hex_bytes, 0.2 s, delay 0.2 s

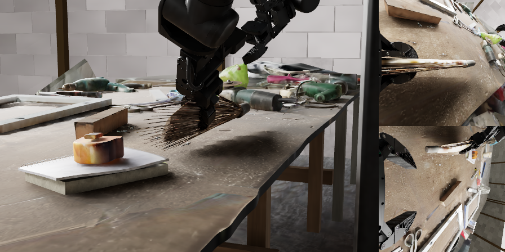R 117 68 1699, -67 57 -48, -67 -17 72, 101. L 18 184 1243, -1 66 75, 78 47 -40, 19. Camera 243, 0 16 99, 100 0 0

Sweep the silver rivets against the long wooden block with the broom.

8008008008008008000C37E583C7EE800800800FFF
